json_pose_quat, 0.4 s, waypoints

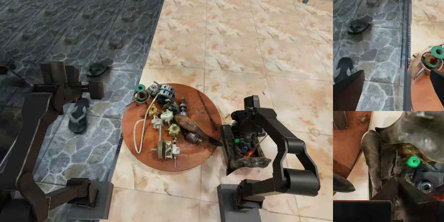R 272 -329 56, 16 3 -99, 10 -100 -1, 1. L 352 313 295, 79 0 -62, 1 -100 1, 69. Camera -100 -8 823, 55 1 -84, 2 -100 0
{"right": {"position": [0.272, -0.329, 0.056], "rotation": [0.009, -0.996, -0.049, -0.081], "gripper": 0.001}, "left": {"position": [0.352, 0.313, 0.295], "rotation": [0.003, 0.900, 0.007, 0.437], "gripper": 0.069}}

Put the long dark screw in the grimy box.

{"right": {"position": [0.225, -0.345, 0.041], "rotation": [0.006, -0.992, -0.076, -0.100], "gripper": 0.000}, "left": {"rotation": [0.002, 0.899, 0.007, 0.437], "gripper": 0.070}}
